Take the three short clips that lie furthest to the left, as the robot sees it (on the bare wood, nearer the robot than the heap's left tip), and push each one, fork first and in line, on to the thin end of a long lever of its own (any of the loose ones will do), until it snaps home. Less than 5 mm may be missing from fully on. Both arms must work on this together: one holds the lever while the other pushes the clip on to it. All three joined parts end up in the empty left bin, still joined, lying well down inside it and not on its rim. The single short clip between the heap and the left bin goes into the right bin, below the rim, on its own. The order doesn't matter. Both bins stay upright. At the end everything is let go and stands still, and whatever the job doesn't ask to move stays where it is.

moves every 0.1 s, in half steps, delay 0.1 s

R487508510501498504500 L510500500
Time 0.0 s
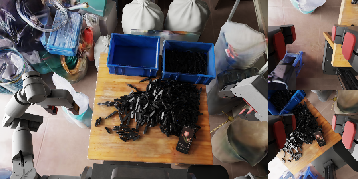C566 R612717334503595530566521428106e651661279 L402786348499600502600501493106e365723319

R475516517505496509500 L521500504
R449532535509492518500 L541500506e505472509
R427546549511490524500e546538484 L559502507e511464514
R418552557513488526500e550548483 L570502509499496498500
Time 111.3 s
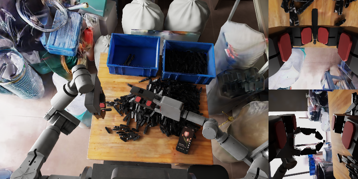C566 R501781370412517544515598491106e648762273 L453799356509599495503494400003e406733327

R416508467 L490480516490416500500
R412516488 L488480517490416500500
R411520513 L489482519487420500500e484478505
R412520533 L489482519487422500500e478472507
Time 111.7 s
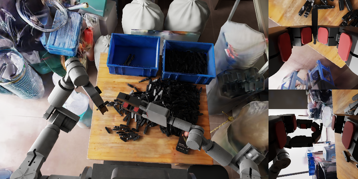C566 R482783363412517544515599491106e632773271 L451794359513599493561486422003e405730328

R427520534 L493486513492446499500
R437514529e443494534 L495492509494466499500
R456506519 L497496505497482500500
R473502511
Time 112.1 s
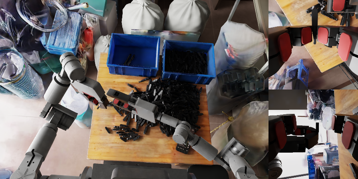C566 R468787371412517544515599491106e618774277 L450792362516598492585482450003e403727328

R489500506 Le488492501
Le490492503
hold
hold
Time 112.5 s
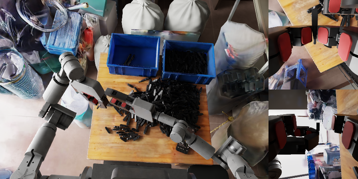C566 R466787372412517544515599491106e616774278 L449792362516598492586482451003e402726329

hold
hold
R488512497497500500500
R476524496
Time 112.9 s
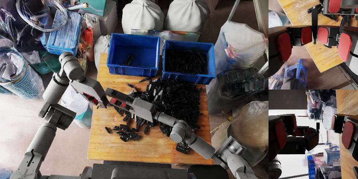C566 R465787372412517544515599491106e615774278 L449792362516598492585482451003e402726329

R463522501
R453518509
R458510508
R469502506
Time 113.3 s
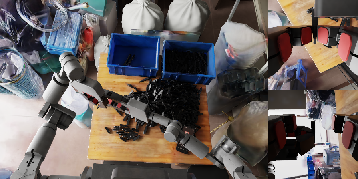C566 R458792372412518544515598490106e608774279 L449792362516598492586482451003e402726329

R484502502500500500460
R496500501500500500460
R500500500500500500460
R500500500500500500460
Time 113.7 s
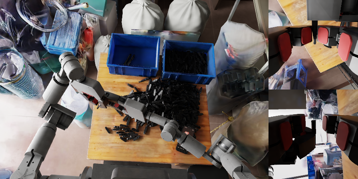C566 R455792373412518544515598490038e605773280 L449792362516598492585482451003e402726329

R500500500500500500491
R500500500500500500484
hold
hold
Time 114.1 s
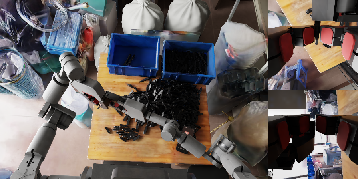C566 R455792373412518544515598491002e605773280 L450792362516598492585482451002e402726329

hold
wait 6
R492502503
R486502508
R485502507
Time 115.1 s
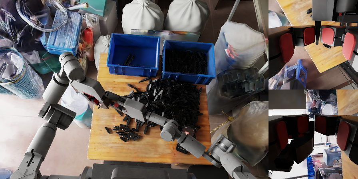C566 R454793373412518544515598491002e604773281 L450792362516598492585482451002e402726329

R485502507
R489500506
R492500503
R496502501
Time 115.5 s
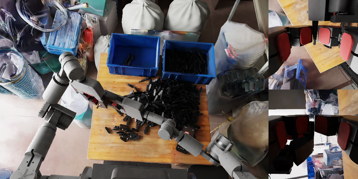C566 R451793375412518544515598490002e602772282 L449792362516598492586482452002e402726329

hold
hold
hold
L500500500500500500540
L500500500500500500540
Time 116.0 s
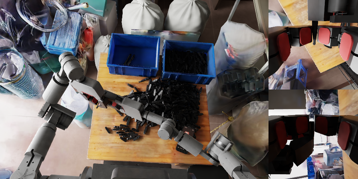C566 R451794375412518544515598490002e602772282 L449792362516598492586482452017e401726329

L500500500500500500540
L500500500500500500540
L499498498500500500540
L499496498500500500526e487486503
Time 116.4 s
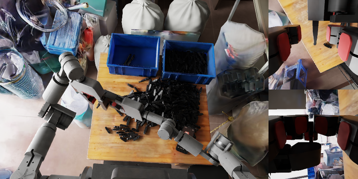C566 R451793375412518544515598490002e602772282 L449792362516598492586482452091e401726329

L495478497500500500509e485474504
L488458494
L486446488498498501500
L485438484500496503500
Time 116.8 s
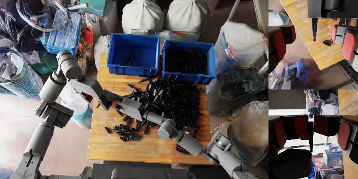C566 R451793375412518544515598490002e602771283 L448786361516598492586482451106e400722329

R511496507 L502468463499478506500
R522492516 L520504444499460508500e502520499
R541484526 L534534430499446511500e506536495
R557480534 L541550420495438514500
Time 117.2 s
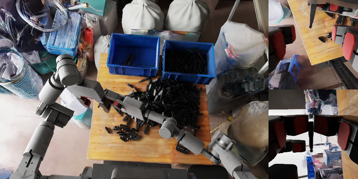C566 R454793376412518544515598490002e605770284 L450782352512599495595487472106e402722329

R547484527 L541560420497434512500
R534488521 L541566422500434513500e530546489
R515494509 L537570428501436512500e517532492
L537570433503440510500
